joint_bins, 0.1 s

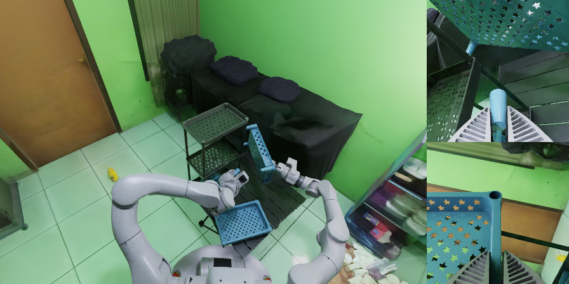R joints 17 -55 -70 -47 127 -61 46, 692 -175 230, 49 87 7, 20 -4 -98, 13. L joints -84 34 109 -133 -136 32 63, 537 -34 278, 80 -20 -56, -54 -63 -55, 17. Camera -125 59 1187, 70 2 -72, 5 -100 2

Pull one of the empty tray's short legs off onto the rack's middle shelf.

128 128 128 128 128 128 128 0 123 124 130 132 120 128 129 9
